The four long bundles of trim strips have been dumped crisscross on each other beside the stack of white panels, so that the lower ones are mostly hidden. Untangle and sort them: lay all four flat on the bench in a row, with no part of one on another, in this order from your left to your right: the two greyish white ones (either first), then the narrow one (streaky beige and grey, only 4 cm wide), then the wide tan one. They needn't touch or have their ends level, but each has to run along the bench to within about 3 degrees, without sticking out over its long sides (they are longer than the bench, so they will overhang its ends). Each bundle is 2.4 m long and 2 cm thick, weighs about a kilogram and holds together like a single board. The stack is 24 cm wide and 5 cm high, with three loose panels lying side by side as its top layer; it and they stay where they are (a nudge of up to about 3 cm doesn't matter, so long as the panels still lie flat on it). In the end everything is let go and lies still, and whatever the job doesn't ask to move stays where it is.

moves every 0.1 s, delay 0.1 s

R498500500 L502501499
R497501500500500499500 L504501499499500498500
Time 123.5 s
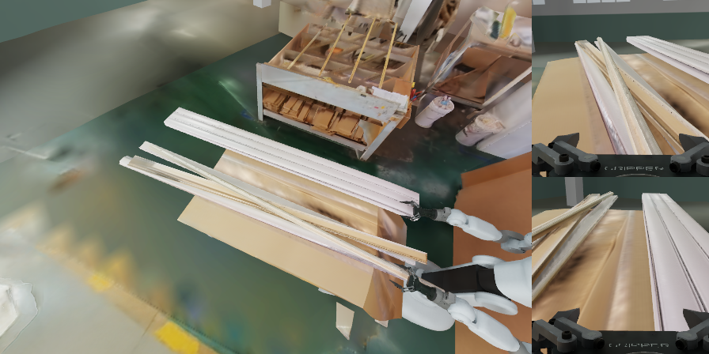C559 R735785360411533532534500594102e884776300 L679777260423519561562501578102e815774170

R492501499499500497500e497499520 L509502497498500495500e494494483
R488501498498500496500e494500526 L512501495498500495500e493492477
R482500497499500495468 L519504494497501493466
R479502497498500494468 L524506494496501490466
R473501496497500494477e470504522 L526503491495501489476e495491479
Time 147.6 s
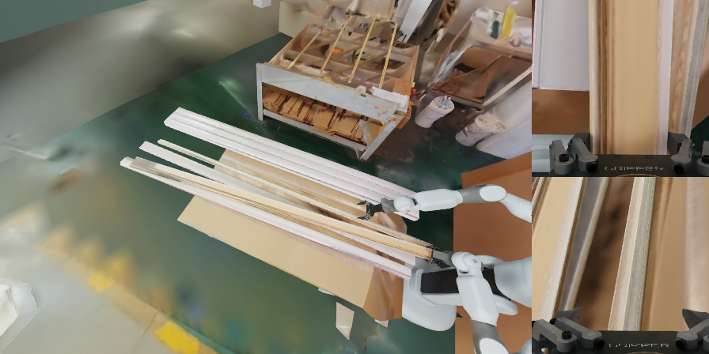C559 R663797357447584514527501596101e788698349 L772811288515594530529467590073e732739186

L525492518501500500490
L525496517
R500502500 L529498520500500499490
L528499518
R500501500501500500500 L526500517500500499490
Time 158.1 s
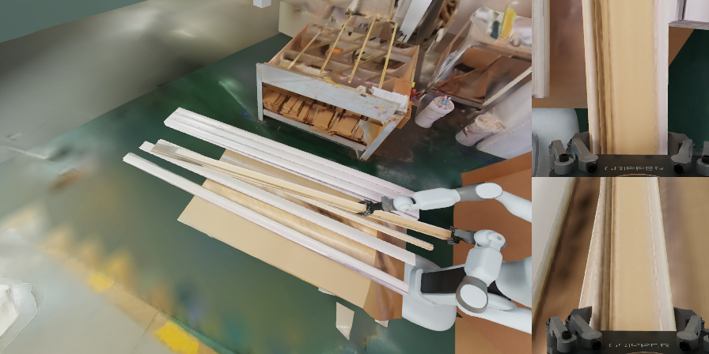C559 R669804367447583519535501594079e793703354 L810806315516593533535463586074e738740229

R495484518501503503490e505500505 L487510495497500502490
R495484518501503503490e505501505 L487510495497500503490
R495485517501503503490 L488510495497500502490
R496486518501503502490 L489510495497500502490
R496486516501503502490 L489510495498500502490
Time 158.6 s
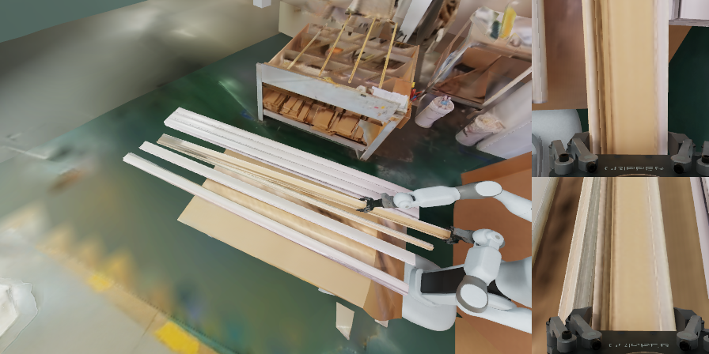C559 R671803373448583521538501592079e795703356 L810807316517593532538464585074e737739229

R495486514502503503490 L489510495498499502490
R494486513501502503490 L489510494497499502490
R494486513501502503490 L489510494497499502490
R494485514501502503490 L489510494497500502490
R494485514501502503490 L489510494497500502490
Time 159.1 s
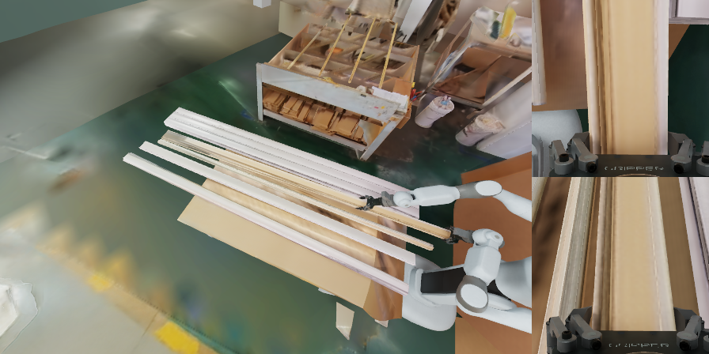C559 R672804376448583522540501592079e796704357 L810807316518593532540463584074e737739229

R494485513501502503490 L489509495497499502490
R493485510501502502490 L489509495497499502490
R492485508501501502490 L489510494497498502490
R491485507502501503490 L489510494497498502490
R491485506502501503490 L489510494497498502490
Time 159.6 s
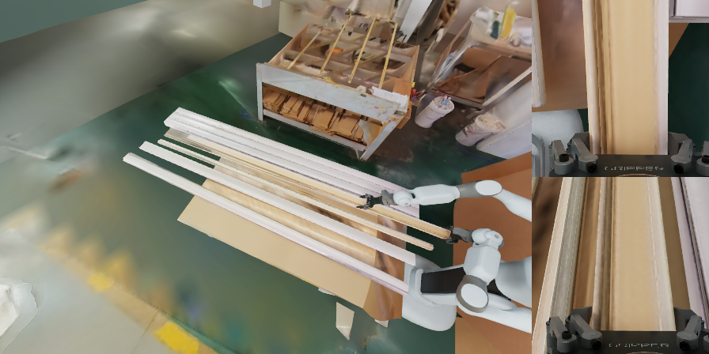C559 R673804378449583523541501591079e796704357 L810807316518593532541464584074e737738229

R491485506501501503490 L489510494497498502490
R492485507501501503490 L489510494497498502490
R492485507501501503490 L489510494497498502490
R491485506501501503490 L489510494497498502490
R491485507501501503490 L489510494497498502490
R492485507501501503490 L489510494497498502490
R492486507501501503490 L489510494498498502490
R492488508501501503490 L489510494497498502490
R492492508501501502490 L489511494497498502490
R492495508 L489512494497499502490
R492497508 L490513494497499501490
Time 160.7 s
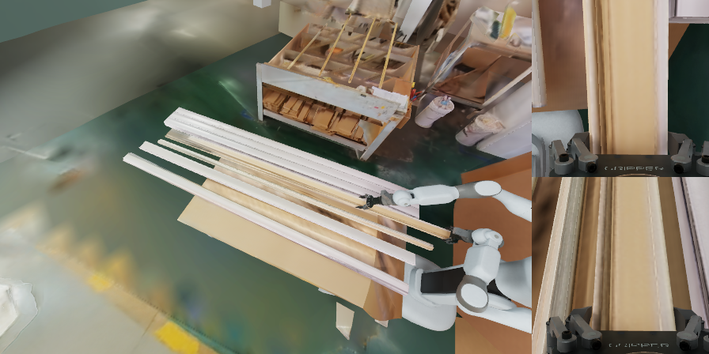C559 R673806378449583522542501591079e796705356 L809807316518593532541464584074e737738229

R493500507 L490514494497499501490
R492501506 L490514494497498501490
R492501505 L490513494497498501490
R492501506501501502490 L490513494497498501490
R492502507 L491513495497498501490
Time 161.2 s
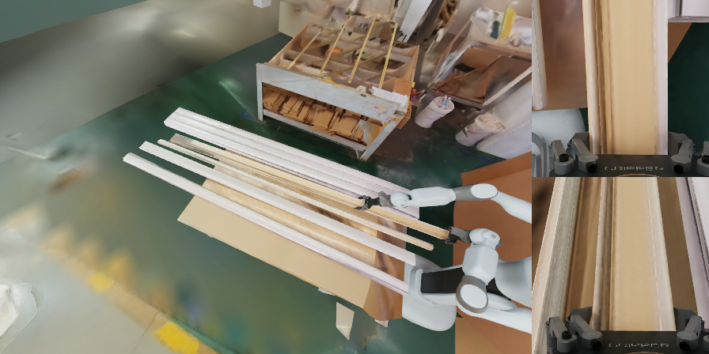C559 R672811378449583522542501591079e794709354 L809809316518593531540464584074e737739228

R495504507 L493511495
R497505507501501500490 L496509495e503507495
R499504507 L498506498499500499490e503508495
R501503507 L501504501
R501502507502501500520 L503502503500501498490
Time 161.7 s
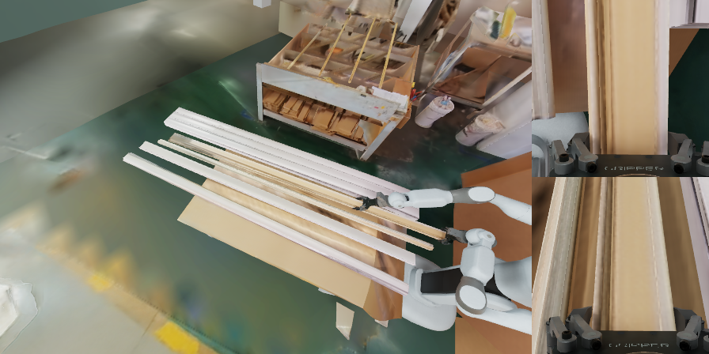C559 R670813378448583522542502591079e793711351 L807812316518594529540466585074e738741227

R501501506502501500520 L503501504501501498490
R501496505501500500517 L502504501
R501490505501500500506 L500509497
R501480506 L499515497500500502490
R501475504 L499520497
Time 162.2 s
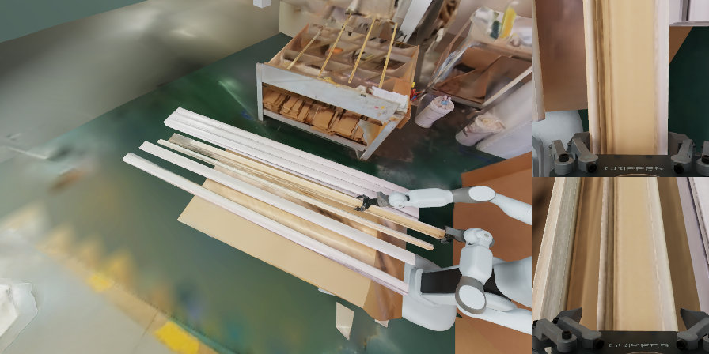C559 R670810379448582523542501591098e793709352 L808814318520593532540463584074e739743227

R501483504 L499514496e505509496
R501485503 L499513496e505509496
R503485504 L499515496499500501490
R500482505 L498516496
R501490505 L498511496
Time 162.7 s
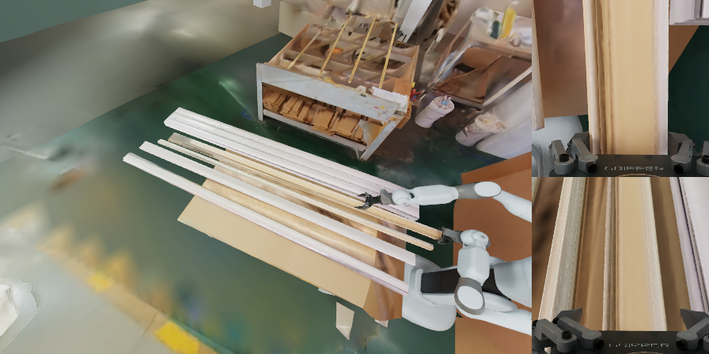C559 R670801379448582523542501591098e795704356 L808820318518593532540463584074e741746226

R502494504 L498511496499500501490
R503494504 L499512496
R502493505 L498512496
R501494504 L498511496
R501496504 L499510497
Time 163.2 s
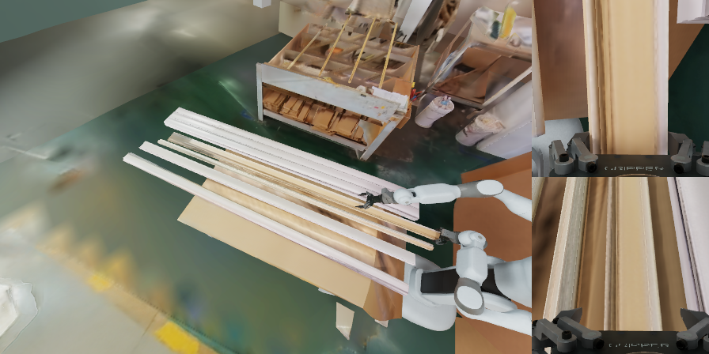C559 R670799379448582523542501591098e796702357 L808824317518593532541463584074e742747225

R502497505 L499510497
R502498505 L498511497
R502499505 L498508496
R502499505 L498505496
R502499505 L498504496
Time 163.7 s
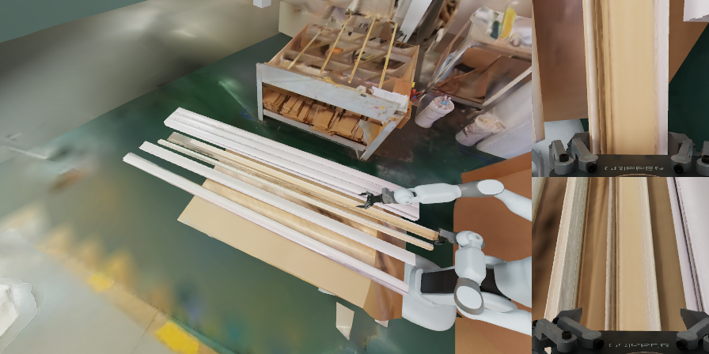C559 R670798379448582523542501591098e796702357 L808827318518593532541463584074e742747225

R501499504 L498504496
L498504497
L499503497
L499502497
L499502498
L499502498499500501516
L499502498500500501516
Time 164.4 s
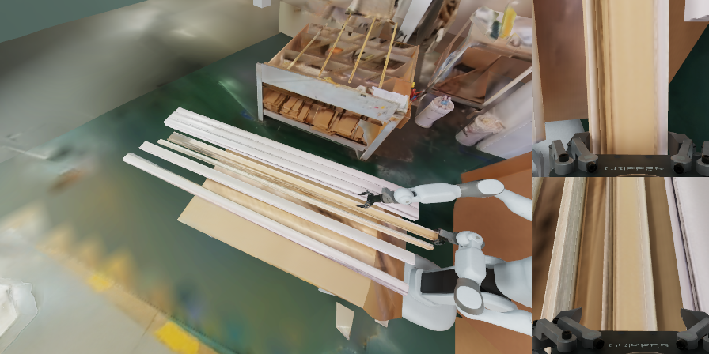C559 R670798380448582524542501591098e796702357 L808827317518593532541463584075e742748225

L499502498500500501514
L500500500500500500505
hold
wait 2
R502499499 L499494498
R503497499 L497487496
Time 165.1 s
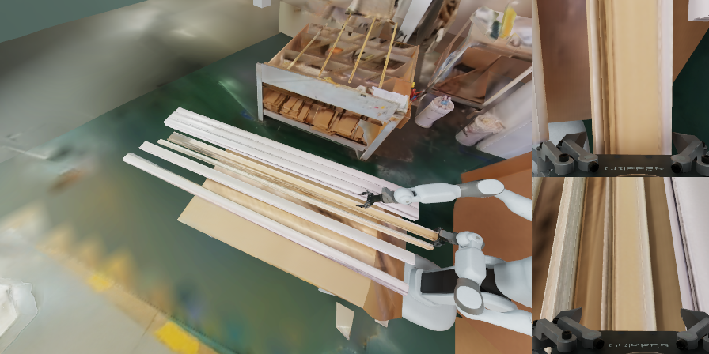C559 R671798380448582524543500590098e797701358 L808827316517593531541464584089e741747225

R507494497 L494476494
R510491496 L493468493
R511490496 L492464492
R511490495 L492464492
R508493494 L494472494
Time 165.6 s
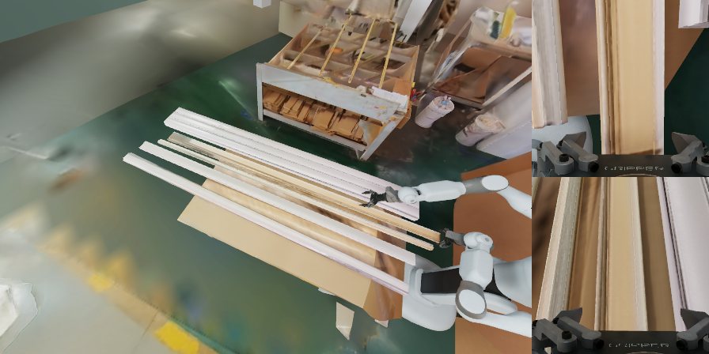C559 R676794380449582525543500590098e801697362 L804812312517593531541464584089e737742222

R507493495e505488505 L494477495501500500512
R508493495e505487504 L493480494500500500512
R508493498 L493481496500500500509
R506497497 L496486497
R508495496 L494486496
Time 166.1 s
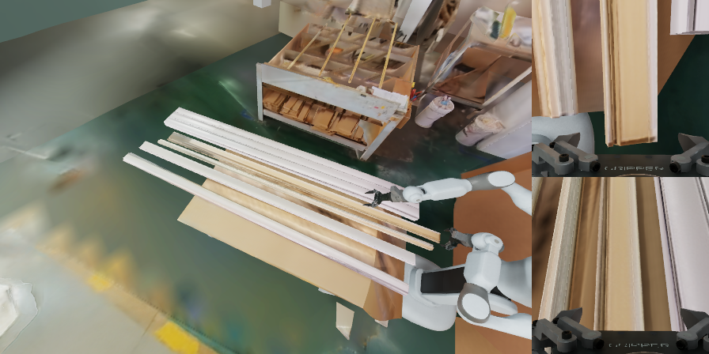C559 R680790379448582524543500590098e805692365 L802803309518593531541464584100e733738220

R511492496 L492483495
R508493497 L493486497e492487497
R504497497 L496491498e493489498
R502499497 L497495498
R501499498e498494499 L498498499
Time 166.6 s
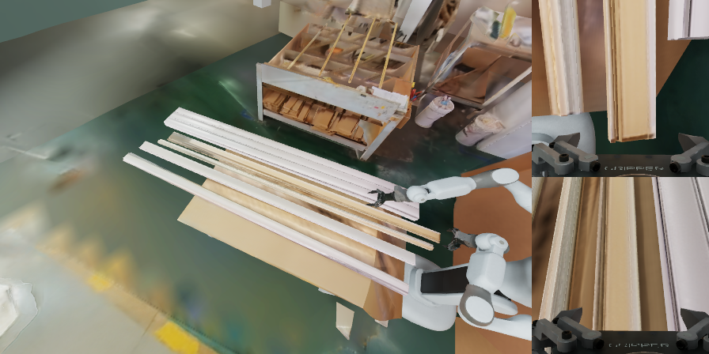C559 R683788379448582524542500591098e807690367 L800798308518593531541464584101e731734219

Re498494498
R499500498
R499501496
R499501496
R499501497
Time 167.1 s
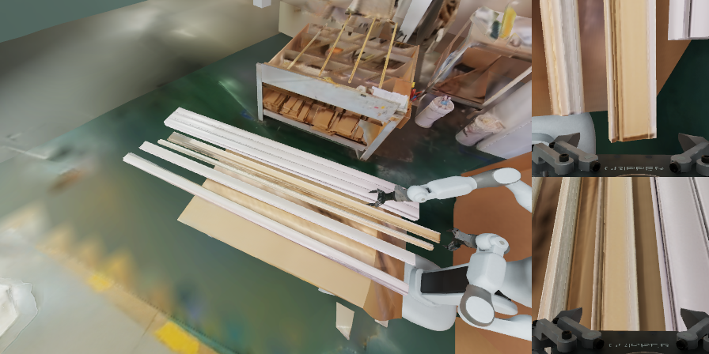C559 R683787379448582524543500590098e807689367 L799798307518593531541464584101e731734219

R500501498
hold
hold
hold
hold
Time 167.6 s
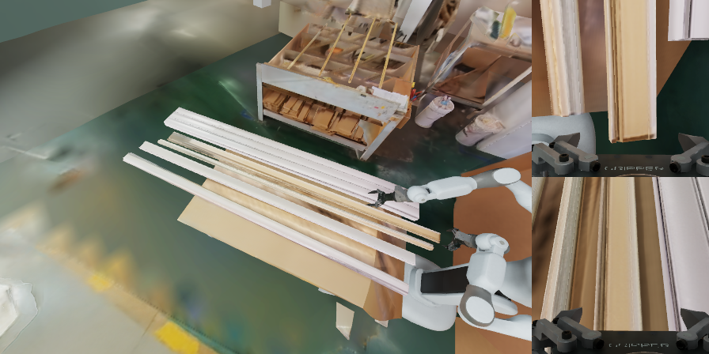C559 R683788378448582524543501591098e807689367 L799797308518593531541464584101e731734219

hold
hold
hold
hold
hold
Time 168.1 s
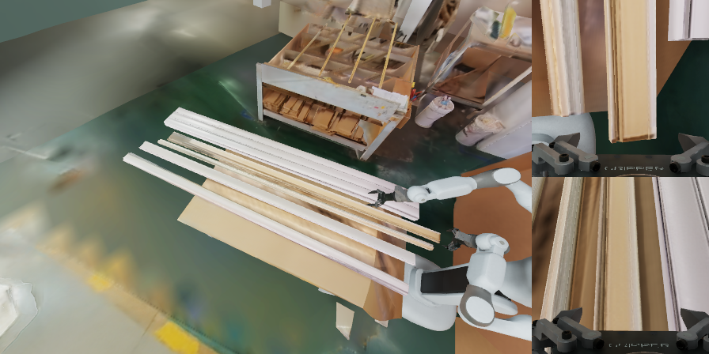C559 R683788378448582524543501590098e807689367 L799797308518593531541464584101e731734219

hold
hold
hold
hold
hold
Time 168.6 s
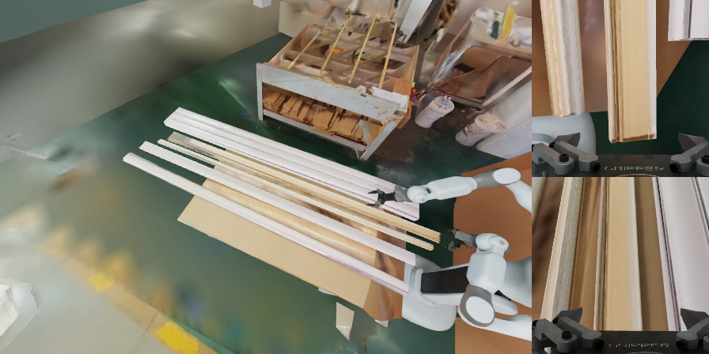C559 R683788378448582524543501591098e807689367 L799797308518593531541464584101e731734219

done
